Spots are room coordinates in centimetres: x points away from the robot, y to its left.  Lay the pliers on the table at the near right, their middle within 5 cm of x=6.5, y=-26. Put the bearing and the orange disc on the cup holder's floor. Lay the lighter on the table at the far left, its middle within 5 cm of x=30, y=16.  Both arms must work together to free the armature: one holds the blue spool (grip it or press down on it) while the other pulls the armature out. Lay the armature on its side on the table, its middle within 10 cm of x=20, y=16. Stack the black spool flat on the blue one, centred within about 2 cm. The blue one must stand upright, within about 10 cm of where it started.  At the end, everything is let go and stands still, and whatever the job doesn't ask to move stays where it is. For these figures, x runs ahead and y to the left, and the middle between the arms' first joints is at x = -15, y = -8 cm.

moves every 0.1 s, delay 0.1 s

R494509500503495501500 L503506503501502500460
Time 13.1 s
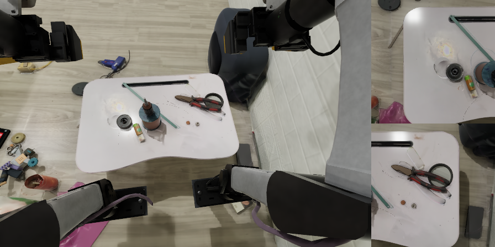C565 R544574329492588546599502514094 L438574316495588547599499512094

R489517500506490502500 L507512506501504500460
R481525497509485504500 L511518510502506500478
R475526494512480505500 L516520511504508500500
R472528493512477506500 L518521511504509500500
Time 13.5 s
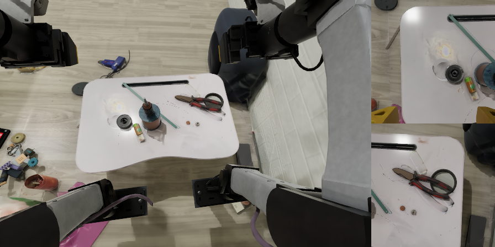C565 R541583330486584552597502523094 L440581319497588547600499508052

R470529493512476506500 L519522510504509500500
R469530494512475506500 L520522511505510500500
R469529494512475507500 L521522510505510499500
R468529493512474508500 L522522507505511499500
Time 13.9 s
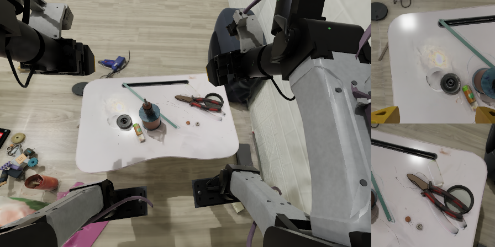C565 R534595329470576557590503544094 L445590324501586551600499500052

R468529493512474509500 L522522506506511499500
R467528492512474510500 L523522503507511499500
R468527492512475510500 L524522502507511498500
R469527492511475511500 L524522500508511498500
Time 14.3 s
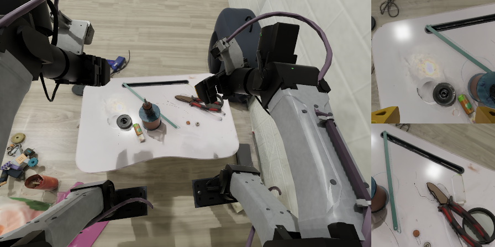C565 R525607329451567556577503564094 L450600326506583556600499491052

R469527492511475512500 L524522500509511498500
R469528492509475513500 L525522497509511498500
R469530490508475514500 L525522496509511497500
R470529489507475514500 L524523494509511497500
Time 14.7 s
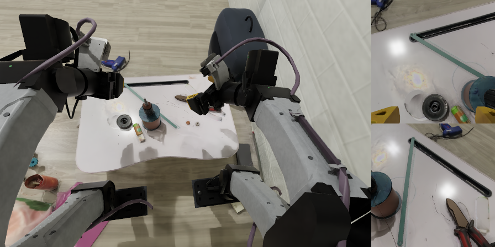C565 R517618329433555550561502579094 L457609326512577563598499482052

R469529488507474515500 L524523493510511496500
R470528488507475515500 L524523491510512496500
R469528487506474516500 L524522489511512495500
R469527485505474516500 L523522487512512495500
